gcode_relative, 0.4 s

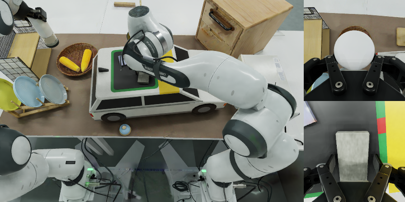R 417 10 251, 2 0 -100, -7 -100 0, 71. L 558 472 450, 57 3 -82, 5 -100 0, 62. Camera -130 -46 979, 48 2 -88, 1 -100 -2

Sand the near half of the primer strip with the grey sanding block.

T1 G91 G1 X-0.2 Y-0.3 Z0.6 A0.0 B0.1 C0.0 S72.1
T2 G91 G1 X0.0 Y0.0 Z0.0 A0.0 B0.0 C0.0 S21.8
